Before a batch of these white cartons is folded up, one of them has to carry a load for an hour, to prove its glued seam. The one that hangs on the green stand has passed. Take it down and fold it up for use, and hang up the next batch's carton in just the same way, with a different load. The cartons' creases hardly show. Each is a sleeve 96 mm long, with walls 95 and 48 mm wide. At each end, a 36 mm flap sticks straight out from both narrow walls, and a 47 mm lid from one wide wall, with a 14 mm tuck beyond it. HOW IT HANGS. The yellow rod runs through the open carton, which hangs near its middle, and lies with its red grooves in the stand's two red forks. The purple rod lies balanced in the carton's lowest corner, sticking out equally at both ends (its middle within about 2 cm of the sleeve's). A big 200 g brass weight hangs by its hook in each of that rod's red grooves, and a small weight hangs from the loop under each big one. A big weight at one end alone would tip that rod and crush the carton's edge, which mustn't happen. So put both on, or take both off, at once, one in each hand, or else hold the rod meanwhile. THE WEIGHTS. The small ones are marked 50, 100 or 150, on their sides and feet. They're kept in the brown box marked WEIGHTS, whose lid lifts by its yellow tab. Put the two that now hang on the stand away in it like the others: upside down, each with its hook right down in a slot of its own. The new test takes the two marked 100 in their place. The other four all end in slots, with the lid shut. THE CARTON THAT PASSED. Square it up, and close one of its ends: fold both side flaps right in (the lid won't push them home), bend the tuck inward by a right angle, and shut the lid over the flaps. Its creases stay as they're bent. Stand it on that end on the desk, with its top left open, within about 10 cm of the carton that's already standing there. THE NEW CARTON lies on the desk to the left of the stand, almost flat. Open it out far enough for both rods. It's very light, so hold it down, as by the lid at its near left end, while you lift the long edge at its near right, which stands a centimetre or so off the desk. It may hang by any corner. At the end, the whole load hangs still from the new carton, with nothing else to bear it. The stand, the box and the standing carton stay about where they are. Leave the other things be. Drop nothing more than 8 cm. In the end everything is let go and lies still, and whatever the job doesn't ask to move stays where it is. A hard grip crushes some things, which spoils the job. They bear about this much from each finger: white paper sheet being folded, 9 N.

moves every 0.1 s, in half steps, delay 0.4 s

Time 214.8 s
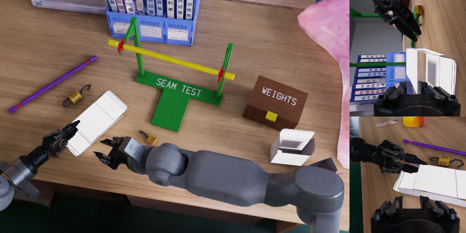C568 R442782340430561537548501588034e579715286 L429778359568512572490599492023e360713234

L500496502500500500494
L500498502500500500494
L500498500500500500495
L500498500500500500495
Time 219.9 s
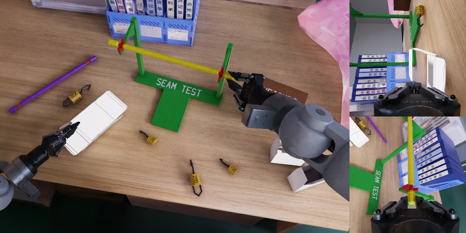C568 R534717364463558573522429567015e625660248 L429778359568513572490599492002e359713234

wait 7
R500490496
R502478494
R502468494
R504466496e497468486
R512474491502498500490e501470476
R521482487502494498490
R527490482
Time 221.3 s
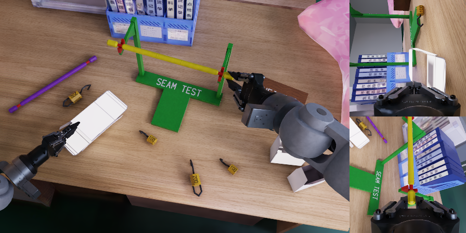C568 R534714364463558572522430568015e625659247 L429778359568513572490599492002e359713234

R529492486500496500490
R527496484500494500490
R531498486502494500490
R531498486
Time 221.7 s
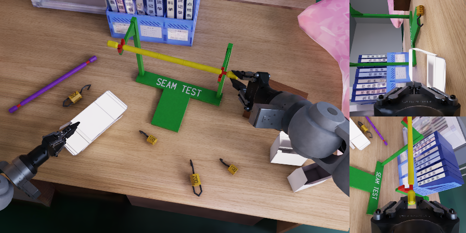C568 R537711361461558571520430568015e626656242 L429778359568513572490599492002e359713234

R529498486500496500490e508496467
R525498485500494500490e506496470
R531496486500496500490
R533498486500496500490
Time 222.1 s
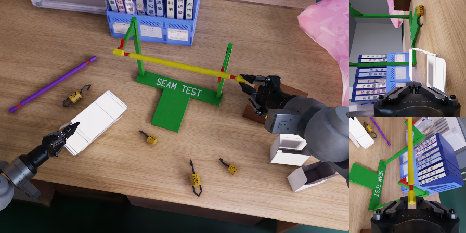C568 R542711358458558570517429569015e628657236 L429778359568513572490599492002e359713234

R531496488502496500490
R529498488502496500490
R529498486500496500490
R531498486500496500490
